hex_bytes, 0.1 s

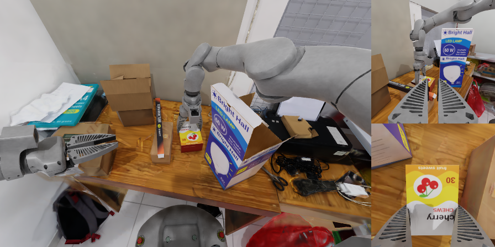R 41 613 514, 0 100 0, -99 0 -14, 109. L -211 382 265, 85 25 47, 49 0 -87, 22. Base. Head -4 48. Camera 679, 3 74 67, 100 -4 0

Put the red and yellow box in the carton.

80780480580080080026E800800800800800800CD9800800800800800
